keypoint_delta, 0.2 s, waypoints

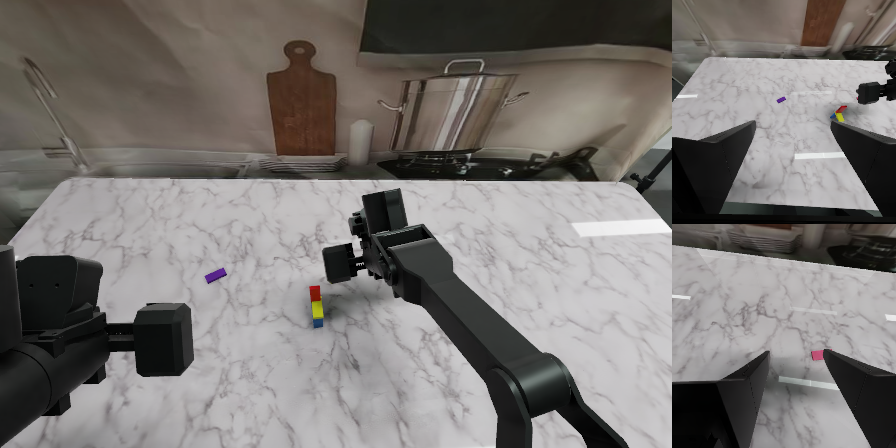R 63 522 406, -13 74 66, 98 -2 22, 60. L -229 348 185, -1 66 75, 100 -1 2, 85. Camera 621, 0 73 68, 100 0 0

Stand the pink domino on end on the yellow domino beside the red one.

R574564544498521463486524475 L500500500501501500500501500
